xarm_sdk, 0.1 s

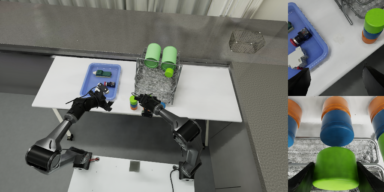R 368 -44 135, 55 -2 -84, 8 100 3, 51. L 308 194 203, 59 -25 -77, -56 -81 -17, 74. Camera -142 -44 1011, 52 3 -85, 9 -100 2
right.set_servo_cartesian([367.9, -44.0, 135.0, 178.1, 33.2, 174.4])
right.set_gripper_position(433)
left.set_servo_cartesian([307.9, 193.7, 202.5, -167.7, -38.5, -42.0])
left.set_gripper_position(627)

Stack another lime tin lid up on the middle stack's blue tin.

right.set_servo_cartesian([364.5, -41.5, 110.0, 180.2, 31.5, 176.7])
right.set_gripper_position(344)
left.set_servo_cartesian([308.0, 193.7, 202.6, -167.7, -38.5, -42.0])
left.set_gripper_position(630)
